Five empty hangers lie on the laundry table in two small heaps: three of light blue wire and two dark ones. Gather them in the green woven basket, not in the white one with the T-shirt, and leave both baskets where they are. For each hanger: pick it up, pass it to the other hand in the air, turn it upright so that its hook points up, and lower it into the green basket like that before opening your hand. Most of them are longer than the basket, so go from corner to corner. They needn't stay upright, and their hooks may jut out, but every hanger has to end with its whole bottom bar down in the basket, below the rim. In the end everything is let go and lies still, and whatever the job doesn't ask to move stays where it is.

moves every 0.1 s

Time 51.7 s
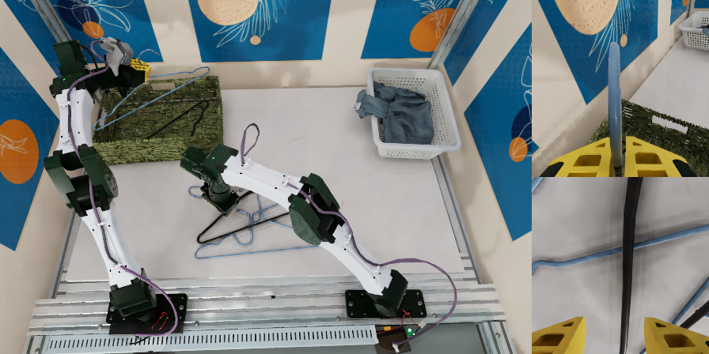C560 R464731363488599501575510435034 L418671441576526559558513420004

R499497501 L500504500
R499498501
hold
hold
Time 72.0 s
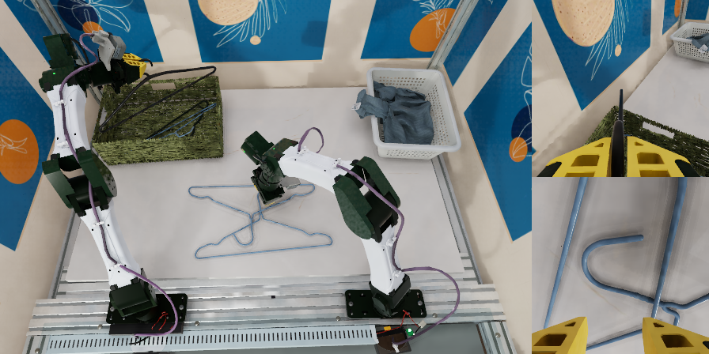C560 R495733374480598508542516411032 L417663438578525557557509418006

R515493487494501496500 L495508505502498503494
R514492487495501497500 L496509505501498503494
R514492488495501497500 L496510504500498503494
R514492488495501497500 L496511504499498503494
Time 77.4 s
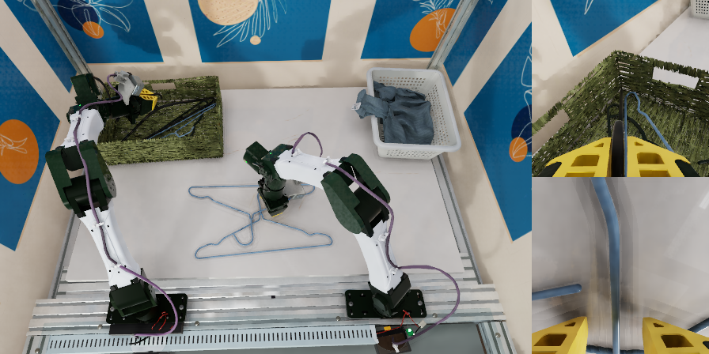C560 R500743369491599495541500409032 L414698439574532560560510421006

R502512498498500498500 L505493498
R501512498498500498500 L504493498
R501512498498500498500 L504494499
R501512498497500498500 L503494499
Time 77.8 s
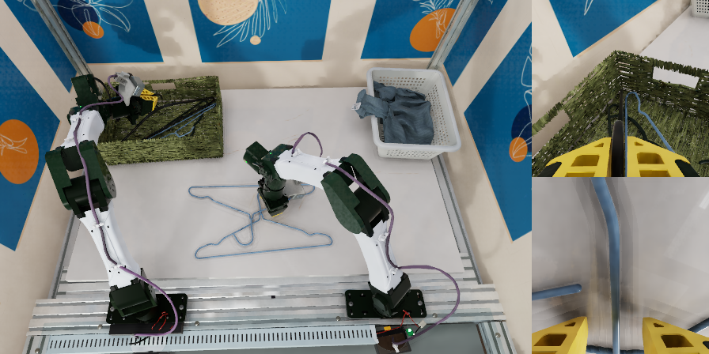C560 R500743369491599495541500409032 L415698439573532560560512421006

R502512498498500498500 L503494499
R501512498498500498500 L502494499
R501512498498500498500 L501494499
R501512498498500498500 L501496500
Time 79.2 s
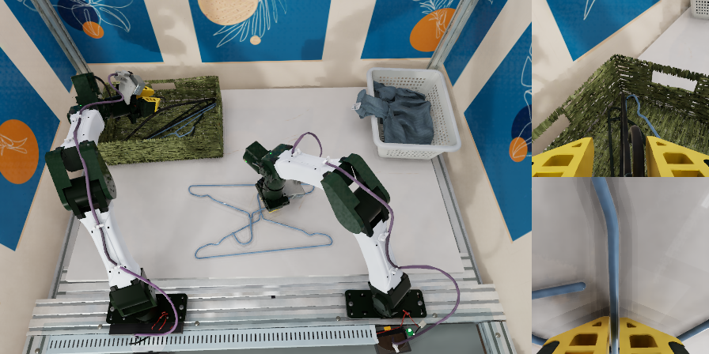C560 R500743369490599496541500409004 L415696439573531560560512421030

R503512497497500497500
R503512497497500497497
R503512497497500497497
R501502499499500499497 L493495494
R499492501501500501497 L485490488
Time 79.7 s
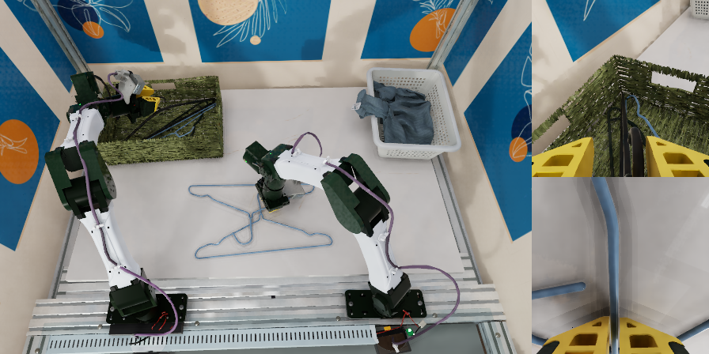C560 R500743369490599496541500409004 L415696439573532560560512421030

R496474504505500505497 L480480473502502502500
R493456508509500508497 L477469460505504503500
R492445507509500511497 L486464452509506506500
R491435507508501514497 L500467448511509507500
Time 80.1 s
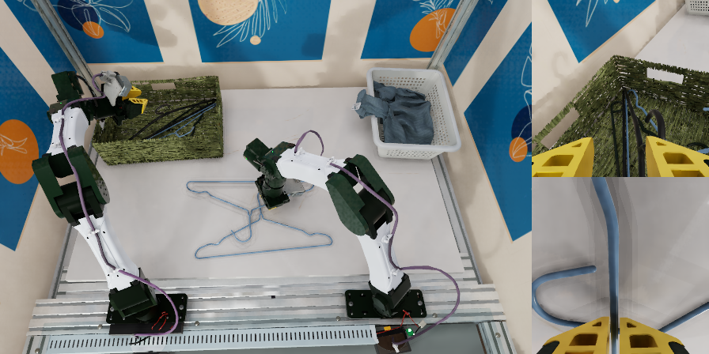C560 R499737370486599500541506409004 L409687430572533561557520421030

R492435505506501515497 L513480447510511507500
R495449502503500512497 L513495460506509504500
R498457499497501511497 L513502461505509504524
R498461498493501511497 L515503459506509505524
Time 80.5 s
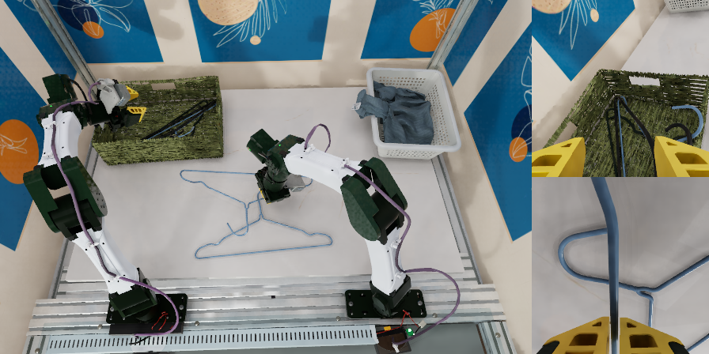C560 R497729370477597499539508408004 L413681418575533558548533419047

R497459496491501512497 L518500453508510506513
R496462496493500511497 L515497461507508505500
R497464493492500511497 L516496461509508505500
R497464491490500512497 L518502460508508505500
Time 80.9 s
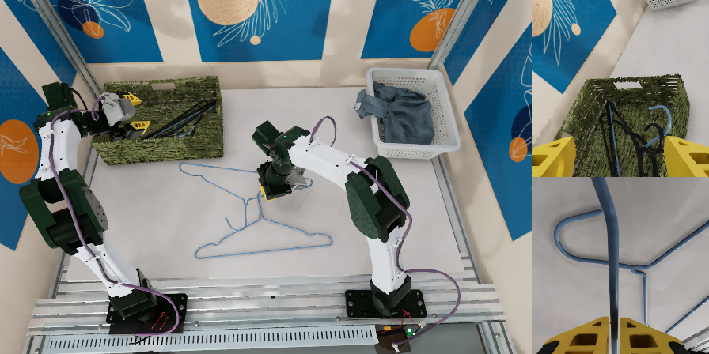C560 R497724369471595491537503407004 L417678409576535556539544419053

R498462491489500513497 L521506454508509506500
R498465494492500511497 L517504464506507504500
R498466492492499511497 L518505464507507505500
R497466490491498511497 L521508462507507505500
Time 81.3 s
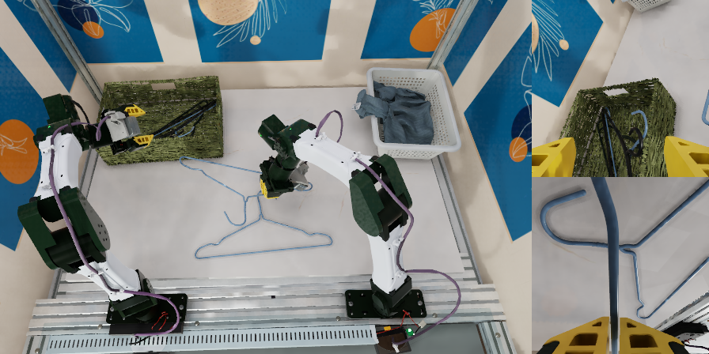C560 R497719367462591481534495406004 L423678396576535554530555422053

R497464490489498513497 L525512457507508506500
R497468493491499511497 L521509466506507505500
R498472492492499510497 L520510468507507506500
R498476491492498509497 L521514466506507507500
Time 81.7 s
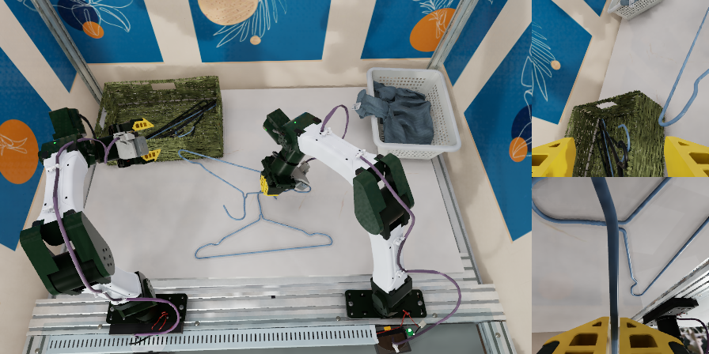C560 R496714366455586474534489406004 L430678385578535552520564426053

R498476491492498509497 L525519460506508508500
R499478494494498508497 L520515469505506507500
R499480496495498507497 L519516470505506508500
R499483496496498506497 L520519469505506509500
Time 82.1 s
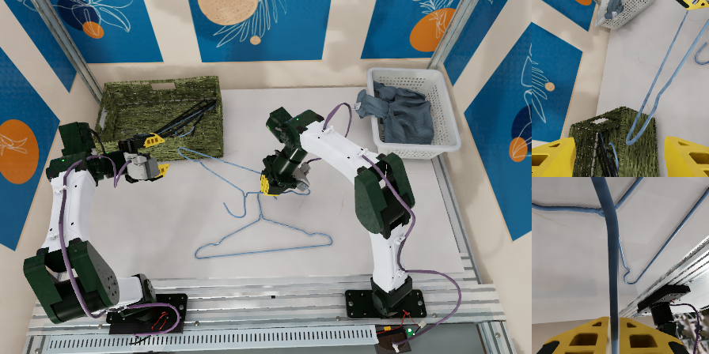C560 R496711364452582469534485407004 L437678375579537549509572431053

R498483497496499505497 L523523464505506510500
R499484497497499505497 L517519471504504508500
R499485498498499505497 L516518473505505509500
R500486498498499504497 L518520473506505509500
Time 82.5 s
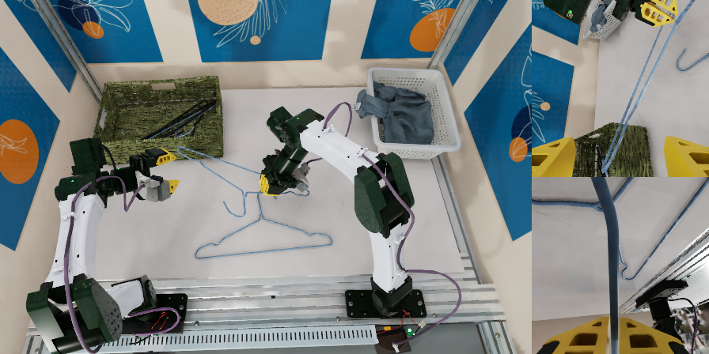C560 R496711364451581468535484408004 L445680364580539546498578437053

R500486498499499504497 L522523467506507511500
R500487498499499504497 L516519476505505509500
R499488499500499503497 L514517478506505509500
R499490500 L516521476505505510500
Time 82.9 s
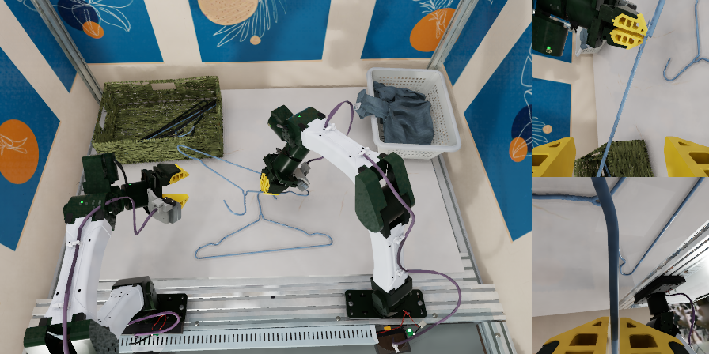C560 R496709364449579466535483408004 L452682354580542542486582445053

R499493500 L520523470506507512500
R500496499 L520520470507507512500
R501498499 L516518476507506512500
L512520482504504511500
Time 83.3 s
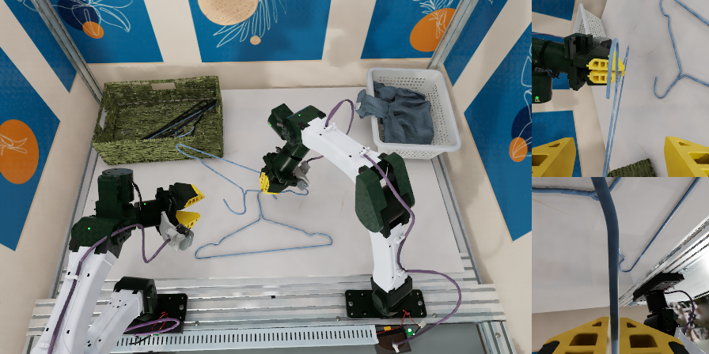C560 R496708364449579466536484408004 L460683342581545537471586459053

L507519489502501509500
L505519493501499508500
L503519495500498507500
L503516496500498506500
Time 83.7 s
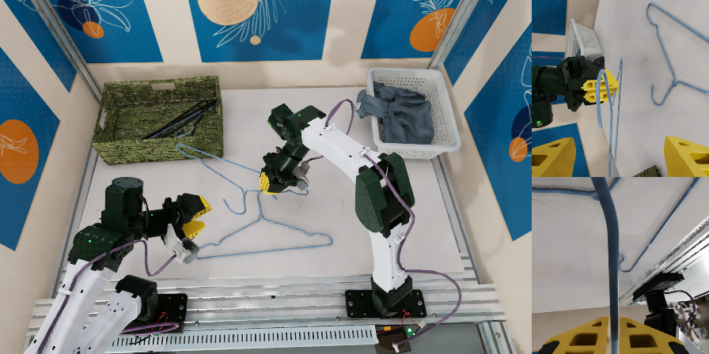C560 R496708364449579466536484408004 L464685336581548534463586467053

L501514499499498505500
L501514500499498505500
L500514501498497504500
L501513499499498504500
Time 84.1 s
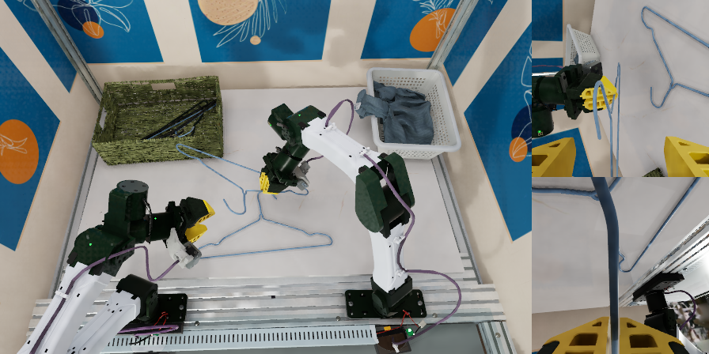C560 R496708364449579466536484408004 L465685334580550533459586470053

L501513499499498504500
L501513500498497504500
L499514502497496503500
L497513504497495502500
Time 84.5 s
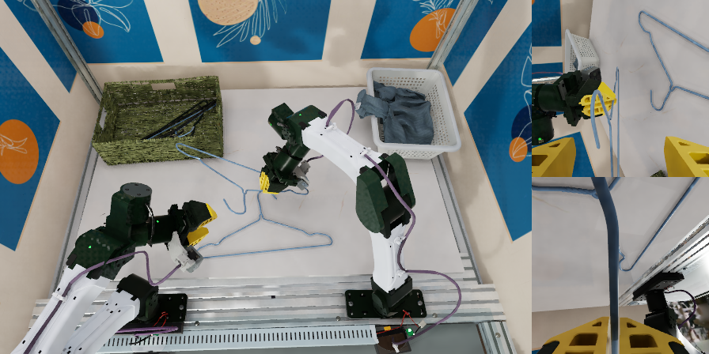C560 R496707364448579466536484408004 L466685333580551533457586472053

L497513505497495502500
R500502500 L497513505497496502500
R500502500 L498514505496496502500
R500502500 L498514505496496502500
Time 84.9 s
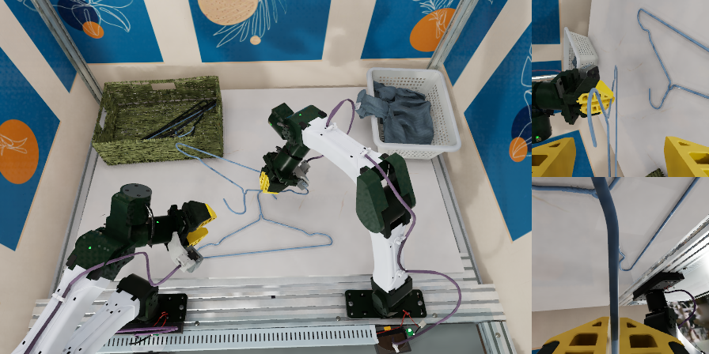C560 R496707364448579466536484408004 L466685333579551533457586471053

R500502500 L498511505497496501500
L499505504
L500501504
L501498503
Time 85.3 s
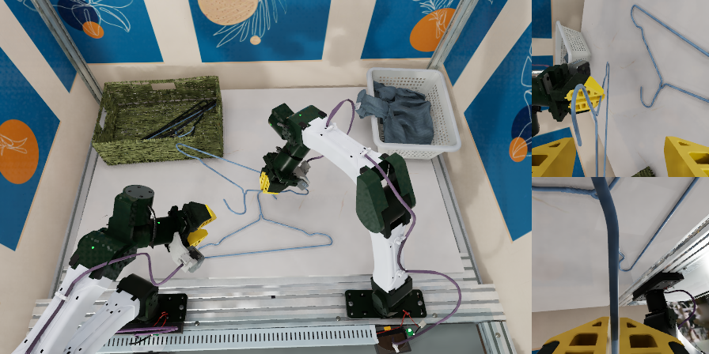C560 R496707363448579466536484408004 L465688333577553534457584467053

L501498503
L501499502
hold
hold
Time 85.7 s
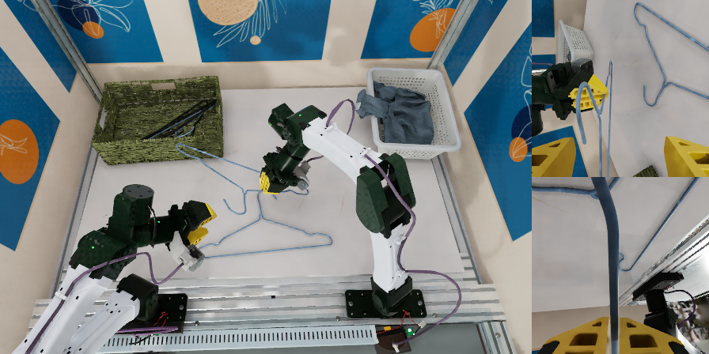C560 R496707363448579466536484408004 L466688334578552535457585468053

hold
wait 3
L509494508499499500500
L518487517498498500500
L526483522498498500500
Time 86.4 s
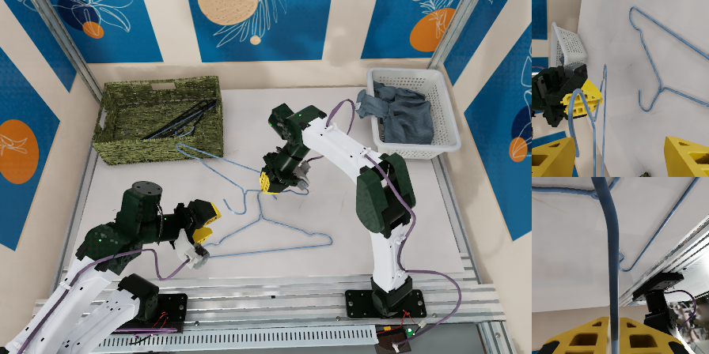C560 R496707363448579466536484408004 L469690335577556531455581463053

L527476524501496498500
L522473520504496497500
L517481516504496496500
L513487513504496497500
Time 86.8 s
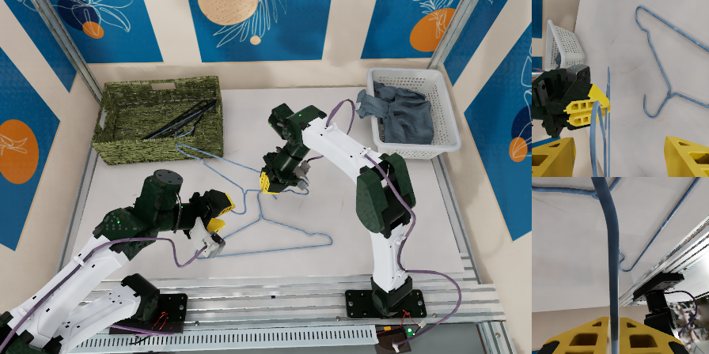C560 R496707364448579466536484408004 L476689340575558530454580460053

L511492510504497497500
L510494508504498497500
L508496507503498498500
L508501506
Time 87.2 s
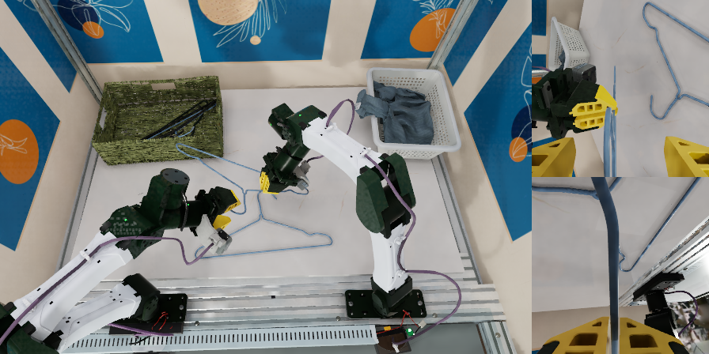C560 R496707364448579467536485408004 L479689342576557532456581461053

L505501504
L506500503501500499500
L506498502
L506497500502501498478
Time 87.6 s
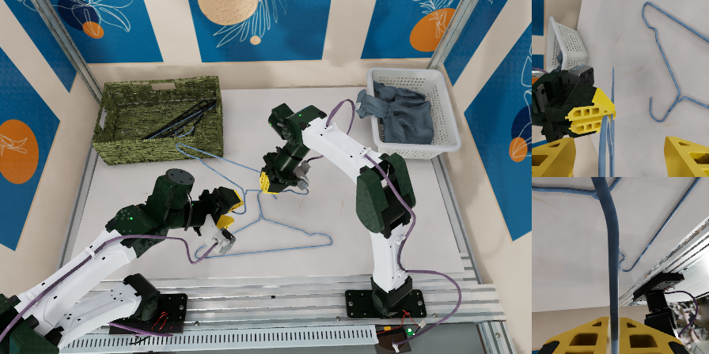C560 R496707364448579467536485408004 L481691343576557532456580461048

L503495499502501498478
L501495500502500498474
L501495500502500499486
L501495500502500499493
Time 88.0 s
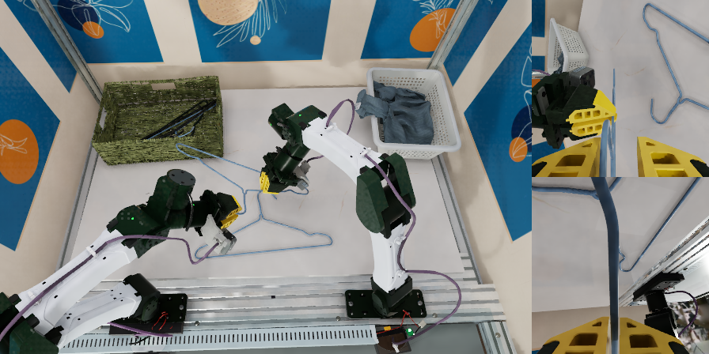C560 R496707364448579467536485408004 L481691342576557532456581461018

L500495500
L500495500
L500495500
L500495500501500499481
L500495500501500499481
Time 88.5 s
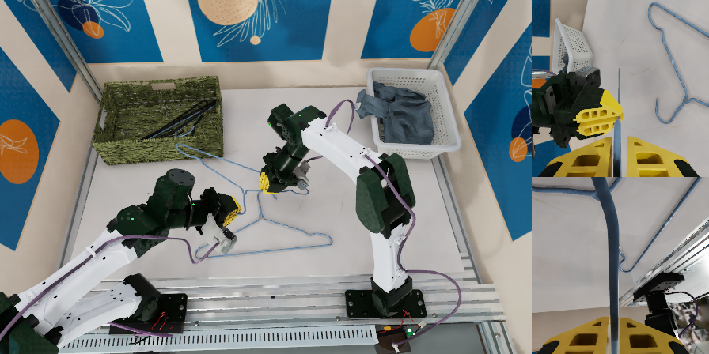C560 R496707364449579467536485408004 L482690343577555533457582463005

L498499498499500500495
L498500497
L498500497
L498500498
L499500498
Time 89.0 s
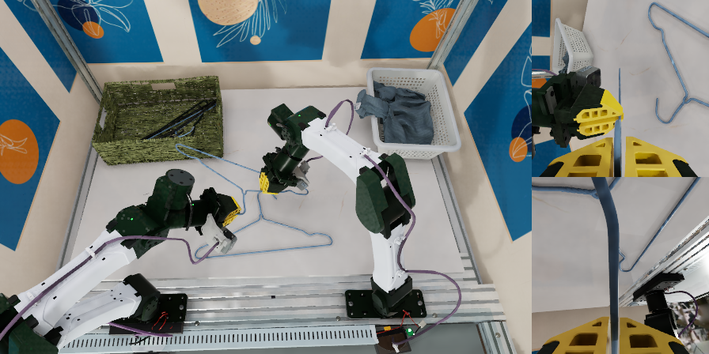C560 R495707363448579466536484408004 L481689343577555533457582463004

L499501498
L499501498
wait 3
R502500501
R502500501
R502501501500500500539
R502501501500500500539
R502501501500500500525
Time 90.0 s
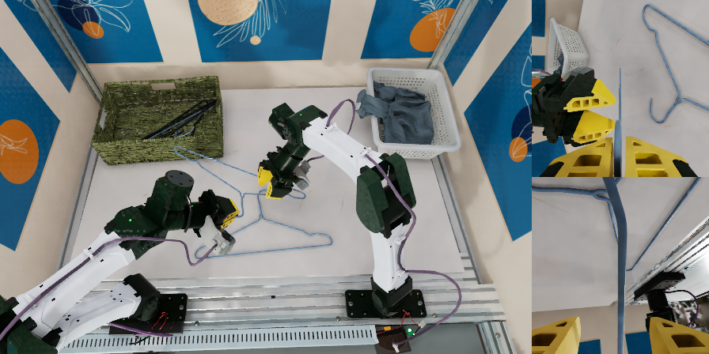C560 R496707364448579467535484408041 L480690342576557532456581461004

L503497503
R499501498 L504496504
R499501498 L504496504502501498496
R503493502 L503496504
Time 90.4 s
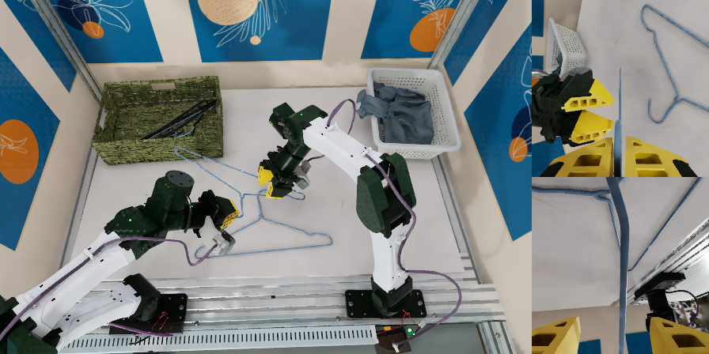C560 R496707364448579467536485408041 L480691341576557531456580460004

R508486507 L504496504
R513475510501498498500 L497498499502500498496
R516467512502497497500 L489500495502498498496
R507484494504494493500 L477492499500493498496
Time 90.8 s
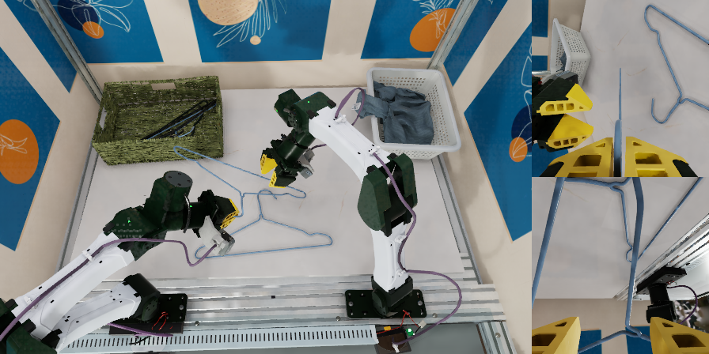C560 R498698369446579471537491408041 L480689342577555533458582462004

R497504475505491489500 L468486506498489498496
R492515469505491488500 L470487508496489500496
R483514469509491490490 L471483508494490499496
R477510480513492493490 L471476508494491498496
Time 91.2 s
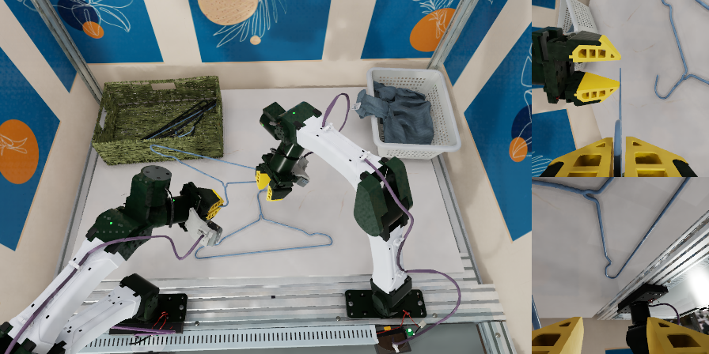C560 R496704359460586467547488412035 L470684347573553543466583455004

R474512487516494494494 L468473509494490497496
R480509495513497496500 L478482503495494498496
R478513497512497496500 L481485501494496498496
R475516498513497496500 L479485503493496497496
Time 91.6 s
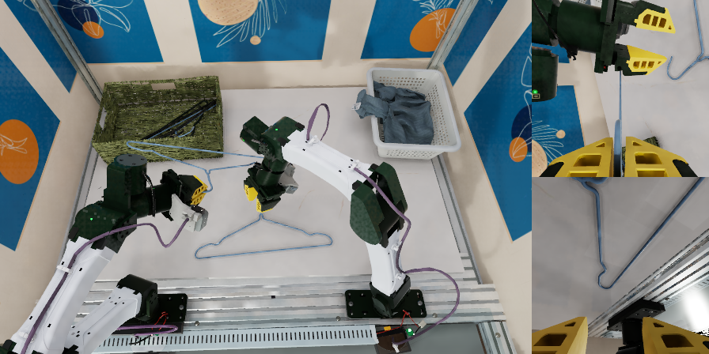C560 R489708354467591474554495416032 L462675351570551550476583450004

R469522496514495494500 L473475509493493496496
R474520496511496495500 L482482505495496497496
R473527498510497494500 L486483504494498496496
R471531501510497494500 L484484505492497495496
